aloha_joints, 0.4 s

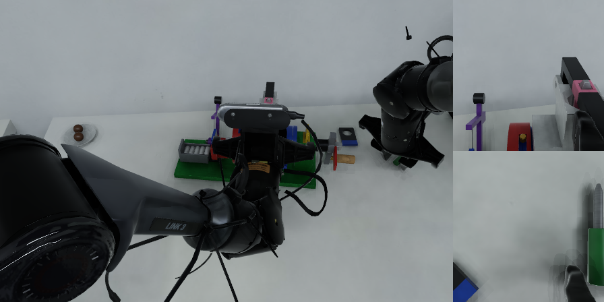R joints 14 127 -86 -29 45 79, 463 -269 20, 25 -28 -93, -74 -67 0, 28. L joints -51 124 -66 -53 -57 27, 435 -23 152, 98 -14 -12, -14 -99 0, 14. Camera -12 20 547, 69 4 -72, 0 -100 -5
[-0.895, 2.157, -1.159, -0.916, -0.999, 0.473, 0.14, 0.237, 2.216, -1.494, -0.509, 0.780, 1.382, 0.28]

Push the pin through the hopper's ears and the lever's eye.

[-0.895, 2.157, -1.159, -0.916, -0.999, 0.473, 0.00, 0.228, 2.236, -1.499, -0.517, 0.763, 1.392, 0.29]
